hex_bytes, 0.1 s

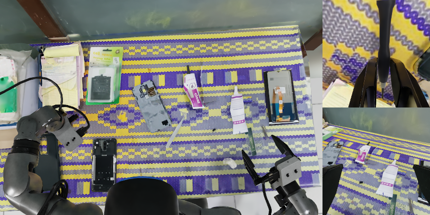R 245 761 66, -42 27 86, 90 2 44, 82. L -289 925 137, 0 100 -1, -78 -1 -63, 14. Camera 937, 0 98 21, 100 0 0

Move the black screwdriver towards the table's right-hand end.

800800800800800800000800800800800800800EB1
